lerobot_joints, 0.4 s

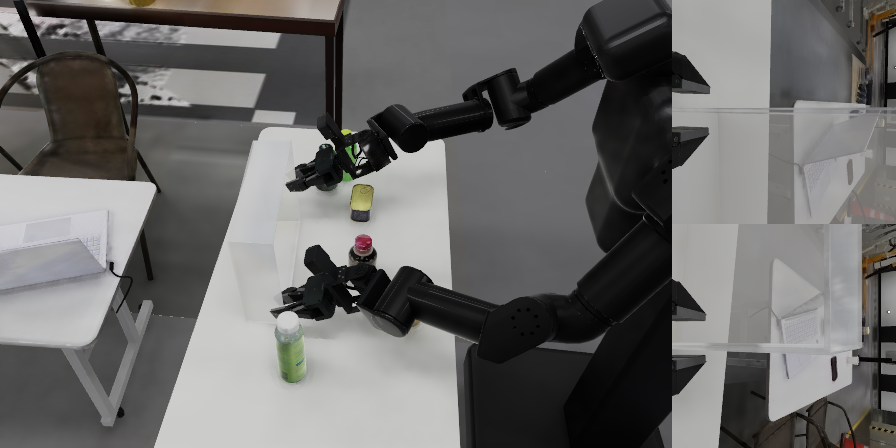R joints -34 -25 38 -77 -46 25 -21, 671 -185 146, 89 10 -45, 11 -99 0, 29. L joints -35 16 -51 -59 51 7 31, 654 133 65, 89 -1 -46, -1 -100 -1, 28. Camera 461 865 1050, 7 -71 -70, -99 -10 0
{"right_j1.pos": -33.7, "right_j2.pos": -25.0, "right_j3.pos": 37.5, "right_j4.pos": -76.7, "right_j5.pos": -46.3, "right_j6.pos": 24.9, "right_j7.pos": -20.5, "right_grip.pos": 27, "left_j1.pos": -35.4, "left_j2.pos": 16.3, "left_j3.pos": -51.2, "left_j4.pos": -59.3, "left_j5.pos": 50.8, "left_j6.pos": 7.4, "left_j7.pos": 30.8, "left_grip.pos": 27}

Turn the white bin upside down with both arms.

{"right_j1.pos": -28.1, "right_j2.pos": -34.2, "right_j3.pos": 35.6, "right_j4.pos": -92.0, "right_j5.pos": -50.0, "right_j6.pos": 29.6, "right_j7.pos": -21.6, "right_grip.pos": 26, "left_j1.pos": -29.6, "left_j2.pos": 27.0, "left_j3.pos": -51.1, "left_j4.pos": -81.6, "left_j5.pos": 53.6, "left_j6.pos": 13.2, "left_j7.pos": 37.6, "left_grip.pos": 26}
